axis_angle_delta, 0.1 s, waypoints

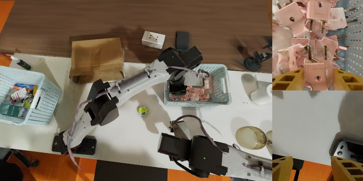R 29 -148 98, -1 -1 -100, 27 -96 1, 49. L 287 -157 90, -3 -38 -93, -100 -1 4, 32. Camera 53 0 719, 31 6 -95, 8 -100 -4

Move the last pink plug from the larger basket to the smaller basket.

right position: 0.0 0.0 -0.1; rotation: 0.84 -0.55 0.04 0.4; gripper: 5.0
left position: -0.7 -0.9 -0.6; rotation: -0.99 -0.10 -0.13 1.1; gripper: 0.0
